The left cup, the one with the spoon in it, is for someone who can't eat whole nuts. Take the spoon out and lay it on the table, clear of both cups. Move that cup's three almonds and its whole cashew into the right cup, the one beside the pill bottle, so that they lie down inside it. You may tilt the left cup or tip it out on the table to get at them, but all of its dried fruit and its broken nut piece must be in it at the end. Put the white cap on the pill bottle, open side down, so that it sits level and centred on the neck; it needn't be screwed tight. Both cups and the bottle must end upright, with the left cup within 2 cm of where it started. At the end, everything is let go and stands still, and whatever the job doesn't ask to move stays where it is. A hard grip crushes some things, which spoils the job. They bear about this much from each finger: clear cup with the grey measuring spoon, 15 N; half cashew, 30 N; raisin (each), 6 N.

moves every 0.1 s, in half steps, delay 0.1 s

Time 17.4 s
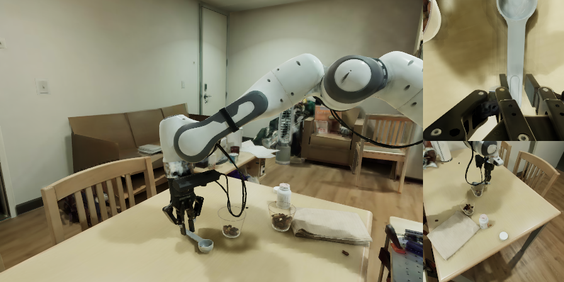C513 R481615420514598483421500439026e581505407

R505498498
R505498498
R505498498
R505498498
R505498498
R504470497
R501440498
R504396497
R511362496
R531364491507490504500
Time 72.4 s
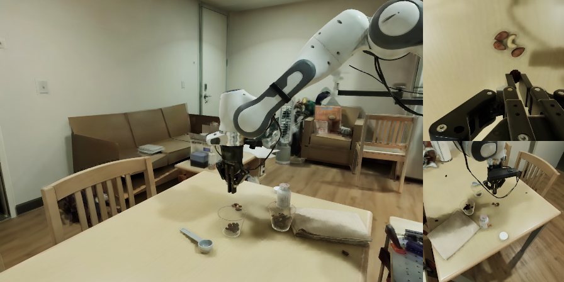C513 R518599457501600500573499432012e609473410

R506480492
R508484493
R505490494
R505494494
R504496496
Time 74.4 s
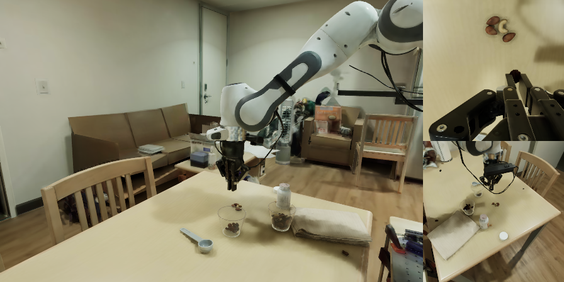C513 R517593448500600499576499435012e612470406

R499492426503488499500
R496496428503490499500
R494498428502490501500
R488500418502490501500
R486520421503490504500
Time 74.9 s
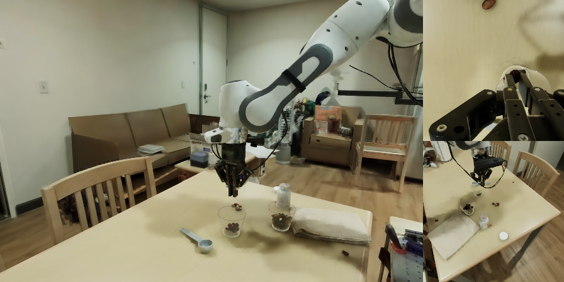C513 R517592434502600499581498442012e613466401

R485536432503492504500
R488534458504498504500
R488544483
R485548499504502504500
R482554509504502504500
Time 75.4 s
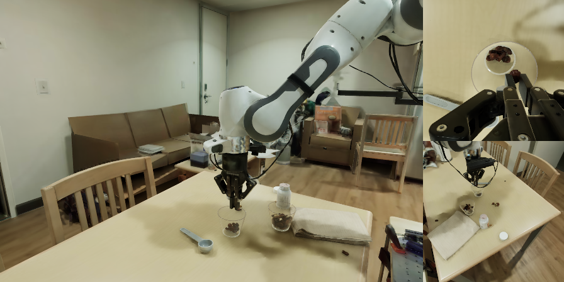C513 R517596422502600498584497446012e612466399

R481550511504502504500
R478548512505502503500
R478542512507502504500
R477538511507502504500
R477536511507504504500
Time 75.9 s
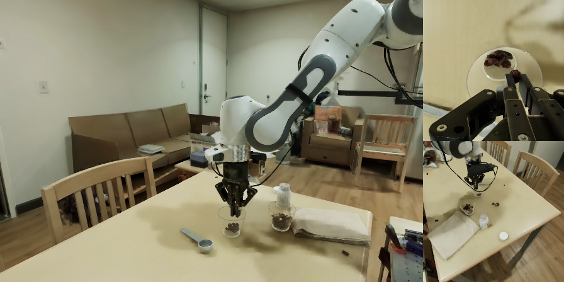C513 R518603422502600497584497446012e610468401

R478534509507504504500
R478534509507502504500
R478532509507502504500
R478526509507502504500
R477522511507502504500
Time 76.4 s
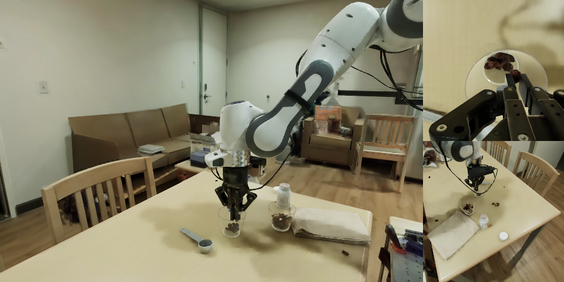C513 R518606422502600497584497446012e608469401

R477516511507502504507
R477514511507502504507
R477514511507502504505
R477514511507502504500
R477514511507502504500
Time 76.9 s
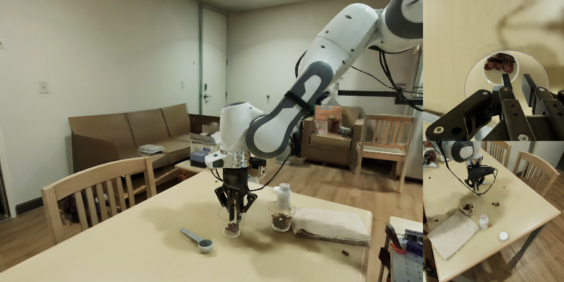C513 R518606422502600497584497446019e608470402

R480514508505502503500
R484510505
R488506505
R490502506
R493500505
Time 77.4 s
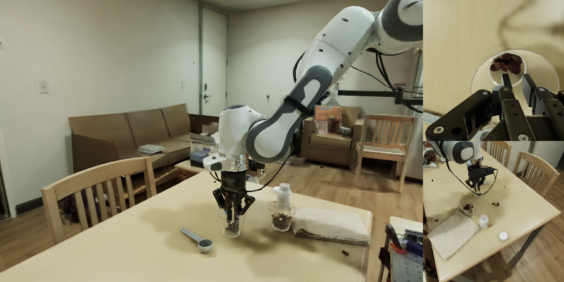C513 R516608423501600500584499445019e606471402

R494500504
R496500503
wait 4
R497476501
R498452499
R504418511500498500521
